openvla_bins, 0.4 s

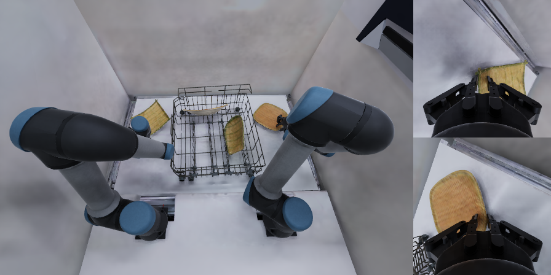R 467 -66 1095, -4 17 99, 54 83 -12, 22. L -373 -16 1071, -22 17 96, -48 -88 4, 23. Camera 934, -1 -53 -85

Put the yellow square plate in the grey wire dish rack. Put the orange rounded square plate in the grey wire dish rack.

128 116 107 126 128 128 0 128 118 105 128 128 128 0
